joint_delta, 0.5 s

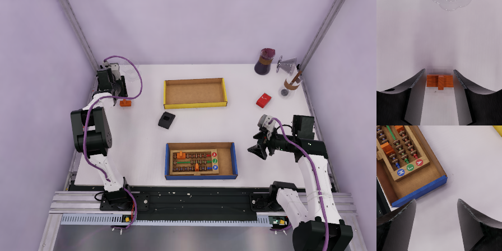R joints -7 46 41 -51 -54 -51, 191 -208 170, 41 78 -47, 88 -47 -1, 58. L joints 9 110 75 -2 4 2, 513 381 90, 80 5 -59, 7 -100 2, 38. Camera -179 25 966, 49 2 -87, 1 -100 -2

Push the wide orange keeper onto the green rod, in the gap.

R500500500500500500501 L489673878003471520500
